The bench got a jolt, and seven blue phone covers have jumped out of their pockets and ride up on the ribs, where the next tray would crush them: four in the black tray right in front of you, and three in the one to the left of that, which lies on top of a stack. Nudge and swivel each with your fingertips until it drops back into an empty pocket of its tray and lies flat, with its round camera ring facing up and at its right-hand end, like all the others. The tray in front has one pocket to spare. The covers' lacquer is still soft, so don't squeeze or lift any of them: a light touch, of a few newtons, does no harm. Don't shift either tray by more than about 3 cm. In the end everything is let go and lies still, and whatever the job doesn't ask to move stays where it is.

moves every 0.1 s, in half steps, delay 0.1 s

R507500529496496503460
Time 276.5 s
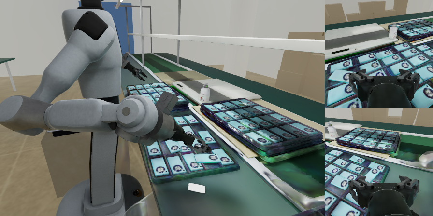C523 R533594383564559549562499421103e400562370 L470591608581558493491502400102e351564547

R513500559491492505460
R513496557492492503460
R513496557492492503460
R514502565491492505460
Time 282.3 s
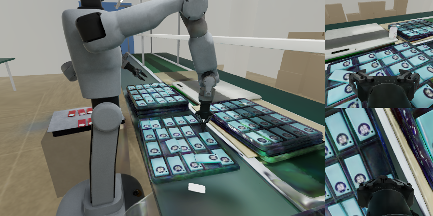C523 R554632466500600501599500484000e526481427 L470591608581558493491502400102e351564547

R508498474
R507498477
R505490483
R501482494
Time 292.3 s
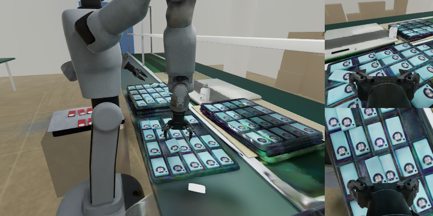C523 R517626433502598517600499493102e510473376 L470591608581558493491502400102e351564547

R467512519500488502500
R474510516500490502500
R480508513500494500500
R484508513500494500500
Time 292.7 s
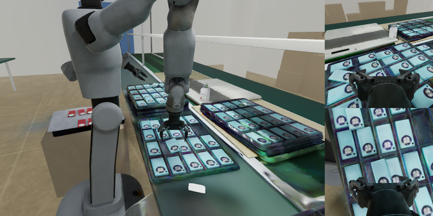C523 R513628436501598517600499500102e513475379 L470591608581558493491502400102e351564547

R483506511
R489504508500496500500
R487504508500496502500
R487506508500496502500
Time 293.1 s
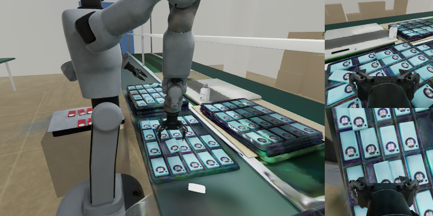C523 R510629438500599517600499502102e514476381 L470591608581558493491502400102e351564547

R489506508500496500500
R493504505
R494500503e504496512
Re504494512
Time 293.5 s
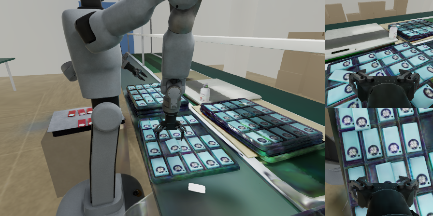C523 R509630439500598517600499504102e515477382 L470591608581558493491502400102e351564547

hold
hold
hold
R498510498
R498520498
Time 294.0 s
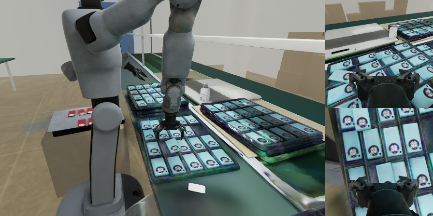C523 R509630439500598517600499505102e515477383 L470591608581558493491502400102e351564547

R496524499
R498518500
R494510501
R492506499
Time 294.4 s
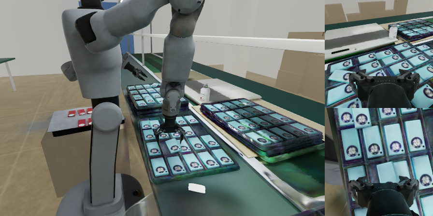C523 R508633439500599517600499504102e517479384 L470591608581558493491502400102e351564547

R484502498
R479502497
R475502494
R475502494
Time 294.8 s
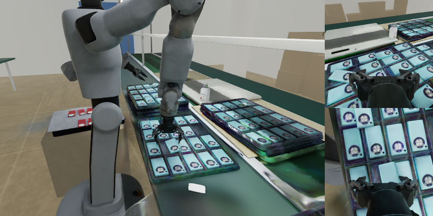C523 R506634439500598517600499505102e517480384 L470591608581558493491502400102e351564547

R475502494
R475502494
R477502493
R479502495
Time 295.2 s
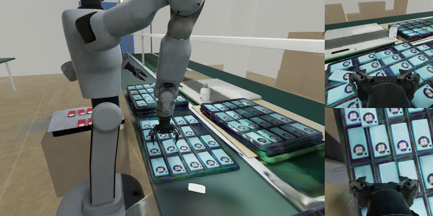C523 R502634438500598517600499505102e517480383 L470591608581558493491502400102e351564547

R489494496
R493488497
R500454498
R500424500
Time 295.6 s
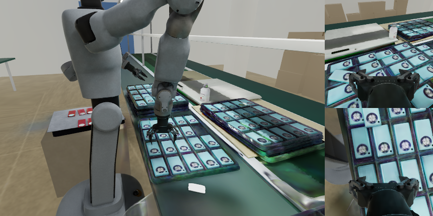C523 R500631437500599517600499505102e515479382 L470591608581558493491502400102e351564547

R503444504
R500480502
R497500496
hold
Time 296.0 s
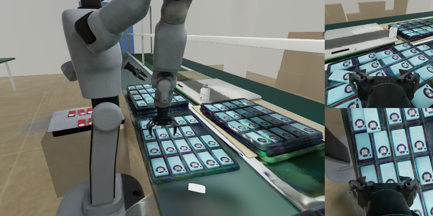C523 R500623437500598517600499505102e511471379 L470591608581558493491502400102e351564547

hold
hold
R493500519500510500460
R488500538500520500460
R476500556502526502468
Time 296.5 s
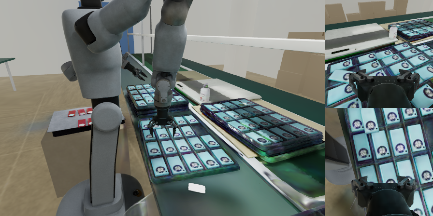C523 R500623439501599516600499499083e512473380 L470591608581558493491502400102e351564547

R473502563502528502487
R470502567502530502500e537536545
R470502569502530502500e541536558
R470504569500528500500
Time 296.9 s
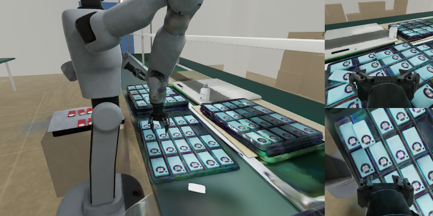C523 R496623451505599516597499475061e517481384 L470591608581558493491502400102e351564547

R471504571500530500500
R469506574502530502500
R469508574502532502500
R474510567502530502500
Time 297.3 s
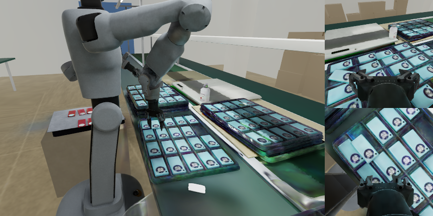C523 R491624464509599514588499452061e524491396 L470591608581558493491502400102e351564547

R477508558502524500500
R483508545502520500500
R486504528502510502500
R491504522500508500500
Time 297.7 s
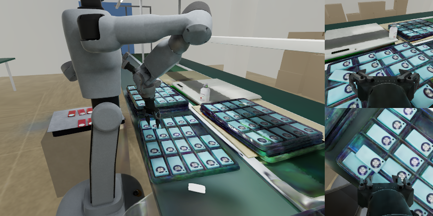C523 R488626474511598513578499438061e528500406 L470591608581558493491502400102e351564547

R491504522500510500500e506504542
R488504526500508502500e505500546
R495504519500506500500
R498502516502506498500
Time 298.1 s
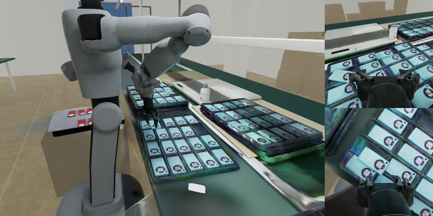C523 R486627477512599512574500433061e529501412 L470591608581558493491502400102e351564547

R494504513500506500500
R492504513500506500500e502502526
R494502515500506500500e502498526
R496502511500504500500
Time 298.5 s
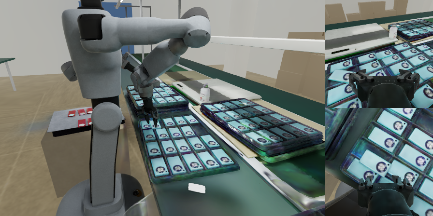C523 R485627480513598512571499429061e529502416 L470591608581558493491502400102e351564547

R500500510
R497500507
R496500503
hold
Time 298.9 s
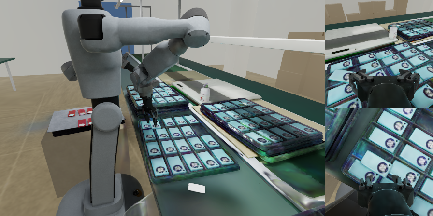C523 R485627481513598512570499428061e529503418 L470591608581558493491502400102e351564547

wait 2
R499512504
R501522506500498500500
R503522504
R502518500
R503512504
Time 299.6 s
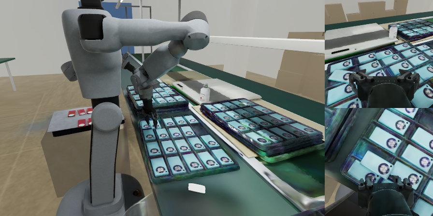C523 R485631482513598512570499429061e529505419 L470591608581558493491502400102e351564547

R505506507
R508502515e500490514
R512500522e500490516
R516500526
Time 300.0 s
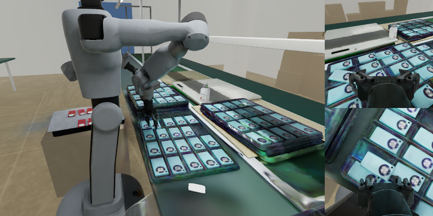C523 R486632484513599512570499429061e529505421 L470591608581558493491502400102e351564547

R516500526
R514500526
R514500526
R512500524
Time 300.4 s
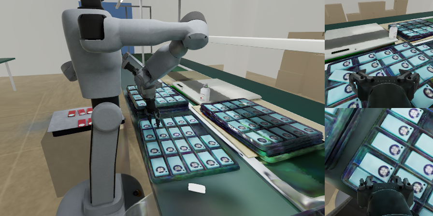C523 R489632489513598512570499429061e529505424 L470591608581558493491502400102e351564547

R511500521
R506492511
R501484504
R500450502
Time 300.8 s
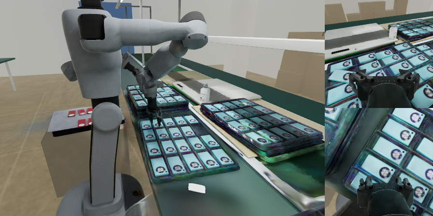C523 R490631492513598512570499429061e529504425 L470591608581558493491502400102e351564547

R502422502e500464460
R505442505e501480465
R501480504
hold
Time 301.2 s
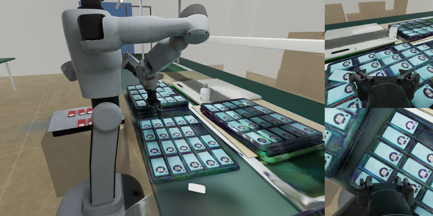C523 R490621492513598512570499429061e529500421 L470591608581558493491502400102e351564547

hold
hold
R502490486498498502540 L505500517505510505478
R504482473498498502540 L511500533509520509478
R507478467498500502531 L514504548512526514483
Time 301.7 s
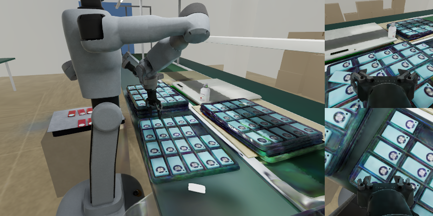C523 R490620490512599511571499429081e529499418 L471590610580560491485504401091e351562552

R502478461498500502512e496488450 L512510551511526517495e506428616
R503476457498502502500e493488442 L513508555513528516500e510414618
R503476457 L508512551513530516500
R507474454498500502500 L510514549513530516500
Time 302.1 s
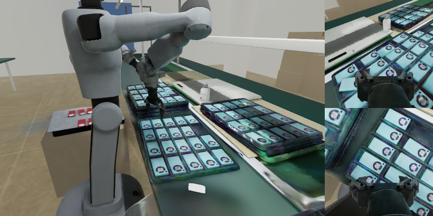C523 R491615482510599510570500429102e528495409 L474591620570569481464511407080e355549575

R505476451496500503500 L510514553515530518500e543418595
R506476450496500503500 L510516551515532518500e546408590
R504478449496500503500e479488432 L510516549513530518500
R506480446496500503500e475490427 L505520546513530518500
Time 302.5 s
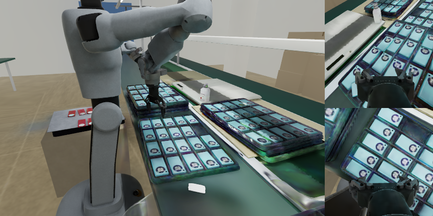C523 R492611472508599508571499429102e524490397 L478593629556579474442515420080e364533594

R504480449497500505500 L507518543513530516500
R506480446 L507520543513530518500e569414556
R506482444498502502500 L504522542515530518500e574408549
R503486443497502505500 L504526542515530518500
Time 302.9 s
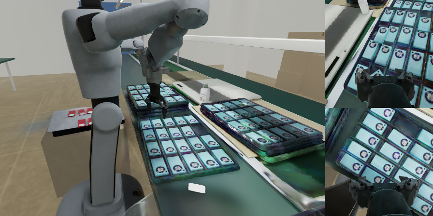C523 R493607462506600505571500430102e519488383 L480596637540587472423515438080e378517606

R506486444 L502530538513528518500
R508488446496500503500 L502530538515528518500
R506490444497500505500e456478448 L502532536515530516500
R505494467e474474476 L499520522510518511500
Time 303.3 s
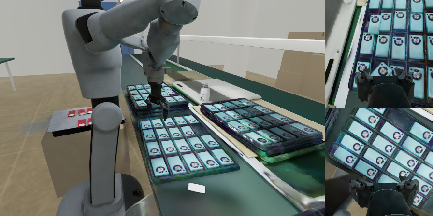C523 R494604450503600503571500430102e510485370 L482602644523594474410510459080e395502612

R505496469498502500500 L497518519507514509500
R503496465 L497524519510518511500
R503496465498502502500 L505522519510518511500
R501498480e488474498 L502512514505510507500
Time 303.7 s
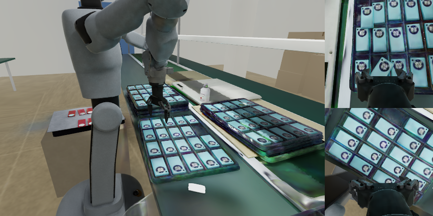C523 R495603443502600502571500430102e504482364 L482606647513597478404506472080e407496613

R503500483e495464509 L496512511505508505500
R507500479496500501500 L497514509505510505500
R501500480 L499514508505510505500
R504500485 L500512510505508505500
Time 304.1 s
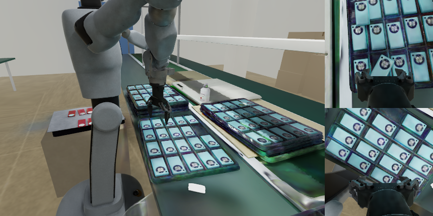C523 R495603440501600501571500429102e502477363 L482608649508598480402503479080e413494613

R502500488e493472509 L498510510505506503500
R500498490e499460518 L499508508505506503500
R503498483 L499508506503506504500
R502500486 L499510506503508504500
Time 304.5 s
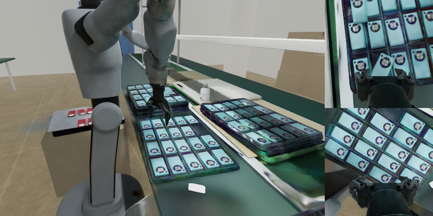C523 R496603437501600501570500429102e500473364 L482610650504598482401501484080e417494613

R499500492498500502500e501470520 L499506506503504504500
Re508468525 L499504506
R505500495 L499502504
hold
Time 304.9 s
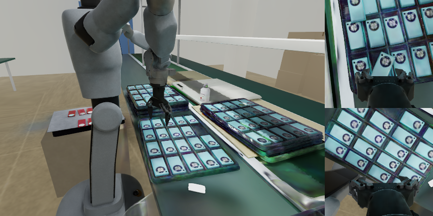C523 R495603436500600500571500429102e500470366 L482611651502599483401500486080e419494613

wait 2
L500510500500492500500
L500518500500482500500
L500520498500486500500
L500516498500492500500
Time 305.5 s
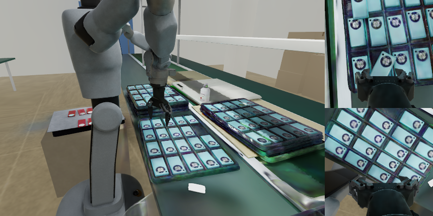C523 R496603436500600500571500429102e500470366 L482613651503599484402500479080e420495613

L500510498500484500500
L502506498500474498500
L501502496498468498500
L503500495498464498500
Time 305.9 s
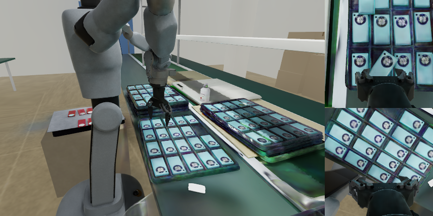C523 R496603436500600500571500429102e500470366 L482615651505599485406500465080e418495613

L507498495500464500500
L507500495500464498500
L509500495500464498500
L505500495498462498500
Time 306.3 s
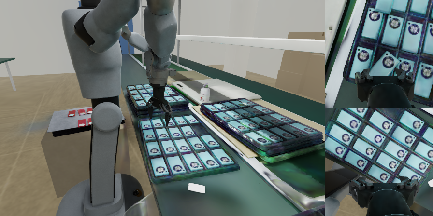C523 R496603436500600500571500429102e500469366 L483615651509599487419500441080e414496613

L507500495498462498500
L503500495500462498500
L503500495500464500500
L505500493498464498500
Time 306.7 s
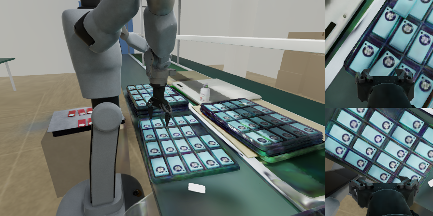C523 R496603436500600500571500429102e500469366 L483616652512599490439500421080e410497613

L507498495500470498500
L503498495500474498500
L505490495500486498500
L506484497
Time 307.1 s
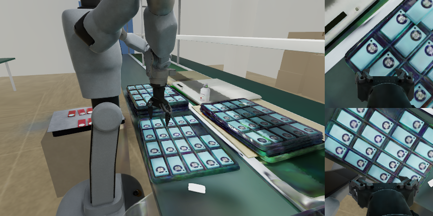C523 R496603436500600500571500429102e500469366 L483615652514599493457500410080e406498613

L504452497
L502424498
L510446496
L510482496
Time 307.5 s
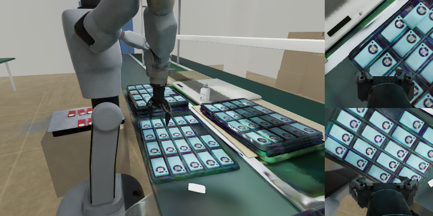C523 R496603436500600500571500429102e500469366 L484606652515599493458500409080e401498613

hold
hold
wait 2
L510502472500496500480
L524502446500494500480
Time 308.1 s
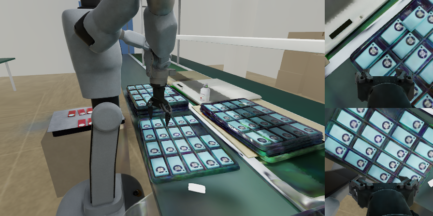C523 R496603436500600500571500429102e500469366 L484605651515599493459500409078e400498613

L526498456500498498485
L529496451498496498495
L532500442500492500500
L533500438500494498500
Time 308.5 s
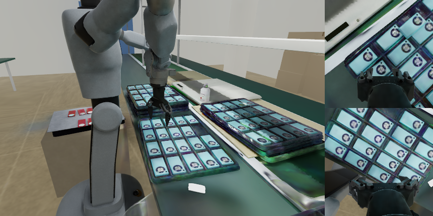C523 R496603436500600500571500429102e500469366 L488605642515599494463500407060e400498613

L533500436498496498500
L534504434498494498500
L529504439502494502500
L523508440502494502500e555428489
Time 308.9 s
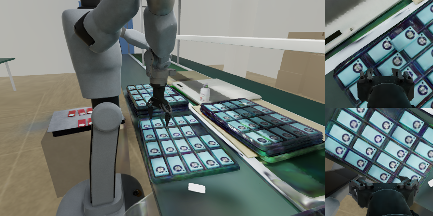C523 R496603436500600500571500429102e500469366 L496606629517598494468500405060e404492613

L522512436500494502500
L521512440500494502500
L514508461e539468490
L514506470500498500500e537470490
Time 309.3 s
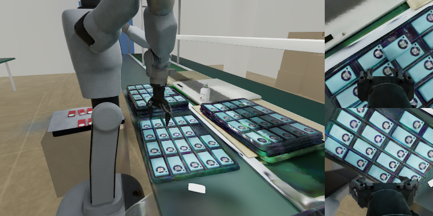C523 R496603436500600500571500429102e500469366 L500608618516599495473500404060e413482611

L512510474500496502500
L511510468500496502500
L512506474
L511502478e534468487
